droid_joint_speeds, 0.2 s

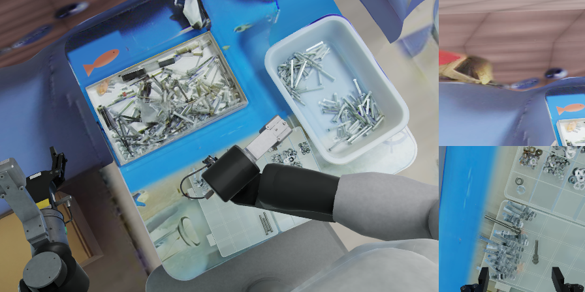R joints 5 8 -45 -74 108 -33 -66, 281 -51 66, 9 0 -100, -99 -15 -8, 70. L joints 9 15 9 -85 -13 17 -2, 479 230 195, 82 -12 -56, -15 -99 0, 70. Camera 164 38 1228, 15 -10 -98, -54 -84 0

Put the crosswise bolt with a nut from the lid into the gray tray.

[0.11, 0.00, -0.16, 0.07, 0.27, -0.15, -0.20, 0.00, 0.00, 0.00, 0.00, 0.00, 0.00, 0.00, 0.00, 0.00]
